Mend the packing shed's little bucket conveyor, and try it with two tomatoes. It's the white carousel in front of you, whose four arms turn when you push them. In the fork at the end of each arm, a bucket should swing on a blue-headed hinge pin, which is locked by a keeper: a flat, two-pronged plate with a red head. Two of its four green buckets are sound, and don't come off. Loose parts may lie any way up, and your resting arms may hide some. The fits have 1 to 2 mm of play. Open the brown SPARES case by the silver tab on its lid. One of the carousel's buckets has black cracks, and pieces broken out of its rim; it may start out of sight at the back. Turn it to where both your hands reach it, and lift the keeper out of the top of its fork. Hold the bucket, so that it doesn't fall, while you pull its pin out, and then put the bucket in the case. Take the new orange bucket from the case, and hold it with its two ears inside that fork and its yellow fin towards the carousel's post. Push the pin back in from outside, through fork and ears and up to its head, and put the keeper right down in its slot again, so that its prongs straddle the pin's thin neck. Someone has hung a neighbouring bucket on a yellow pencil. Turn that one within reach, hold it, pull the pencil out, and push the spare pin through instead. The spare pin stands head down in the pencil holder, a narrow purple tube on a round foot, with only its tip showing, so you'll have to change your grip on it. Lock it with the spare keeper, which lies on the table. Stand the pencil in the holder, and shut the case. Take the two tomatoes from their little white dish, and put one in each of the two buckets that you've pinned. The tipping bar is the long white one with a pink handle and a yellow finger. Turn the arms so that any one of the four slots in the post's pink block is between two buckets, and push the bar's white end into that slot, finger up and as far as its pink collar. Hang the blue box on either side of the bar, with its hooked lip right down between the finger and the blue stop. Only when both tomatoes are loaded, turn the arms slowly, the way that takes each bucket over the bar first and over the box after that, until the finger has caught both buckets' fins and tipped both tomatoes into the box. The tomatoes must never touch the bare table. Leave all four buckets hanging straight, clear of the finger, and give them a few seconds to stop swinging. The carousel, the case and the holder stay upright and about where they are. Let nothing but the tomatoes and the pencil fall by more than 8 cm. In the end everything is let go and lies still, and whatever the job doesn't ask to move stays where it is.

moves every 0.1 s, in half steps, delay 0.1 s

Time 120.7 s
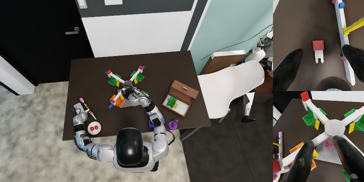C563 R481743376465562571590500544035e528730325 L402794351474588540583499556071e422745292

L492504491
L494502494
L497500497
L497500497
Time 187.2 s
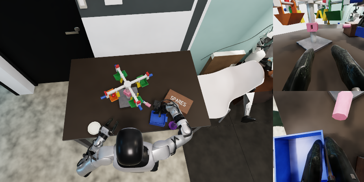C563 R533782351442581512525504597003e567731304 L464776336553500585585498447030e426753260

R546418556501586501497
R541428557504586504497
R536444554503586511497
R534450553503588514497
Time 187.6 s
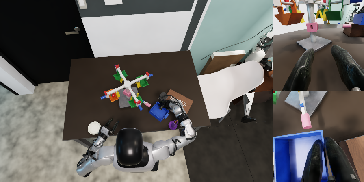C563 R540769361455580540569503572003e569726302 L464776336553500585585498447030e426753260

R532464556501586518497
R536472557498586521497
R540488564490586515497
R543504567481586510497
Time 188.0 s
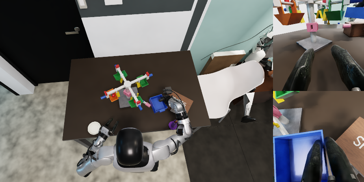C563 R543764371474577559595510529003e564730307 L464776336553500585585498447030e426753260

R527526560472584500497
R518544547466584494497
R480558528473582490497
R463562516482584484497
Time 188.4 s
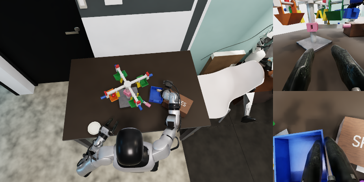C563 R544767382502585553597510480003e549731319 L464776336553500585585498447030e426753260

R452550505495566486497
R463528502502552487497
R487506504506530489497
R496498504504514493497
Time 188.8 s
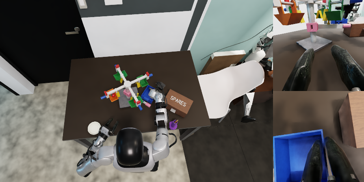C563 R535777383524587543584503446003e536736323 L464776336553500585585498447030e426753260

R507492504503504494497
R498490507
R497492506
R497490506504498496497
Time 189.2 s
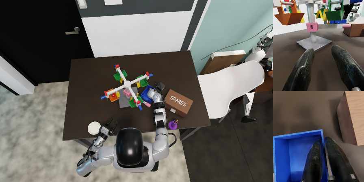C563 R535777383528587542582502442003e534736323 L464776336553500585585498447030e426753260

R497492506504498496497
R499494504
hold
hold
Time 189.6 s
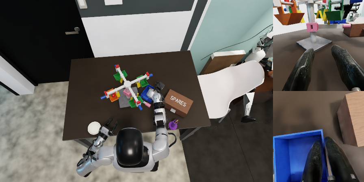C563 R535776384529585544582502443003e534736323 L464776336553500585585498447030e426753260

hold
R493500501
R487500504
R484500507
R487500507499502501497
R486500505
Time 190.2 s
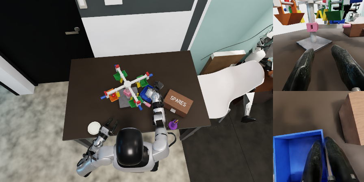C563 R533776385529585544582501443003e533735324 L464776336553500585585498447030e426753260

R486502505
R483502505
R487502504499502501497
R489502500497502503497
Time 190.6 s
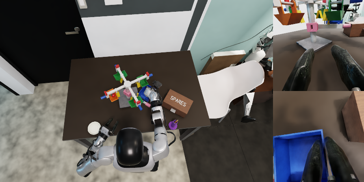C563 R530776386528586543582502442003e530732325 L464776336553500585585498447030e426753260

R490500493496500504497
R490500493
R489498491
R487502487
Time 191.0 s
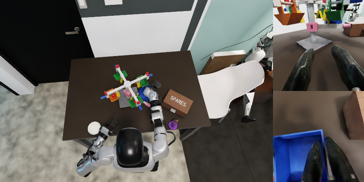C563 R529776385528587542581502442003e530732325 L464776336553500585585498447030e426753260

R490502490
R493498496
R496500499
R497502497
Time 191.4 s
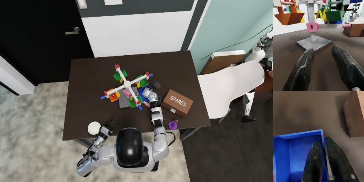C563 R528776384528587542582502442003e530734324 L464776336553500585585498447030e426753260

R497502497
hold
hold
hold
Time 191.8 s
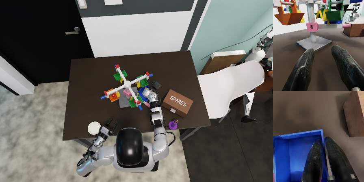C563 R528776384527587542582502442003e530735324 L464776336553500585585498447030e426753260

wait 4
R497502497
R496502496
R494500497501502499497
R497498497503502497497
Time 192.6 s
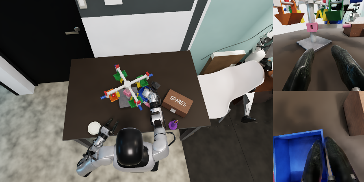C563 R527776383527587541582502442003e530736323 L464776336553500585585498447030e426753260

R499498499506502494497
R500498500509500494497
R500498503509500494497
R500500503507500493497
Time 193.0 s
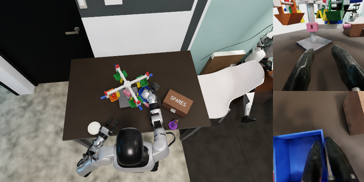C563 R527776383529585543581502442003e530738322 L464776336553500585585498447030e426753260

R500504503504500496497
R501506501
R501508501
R501508501
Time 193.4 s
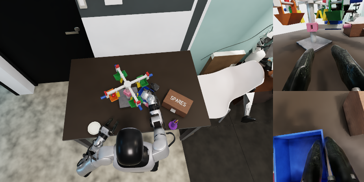C563 R527777383530584545581502442003e530739322 L464776336553500585585498447030e426753260

R500508503
R501510501
R503512500
R503514500
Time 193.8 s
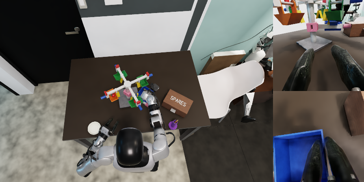C563 R526779383530584545581503442003e529740322 L464776336553500585585498447030e426753260

R503510500
R503506500
R500506500
R500504500
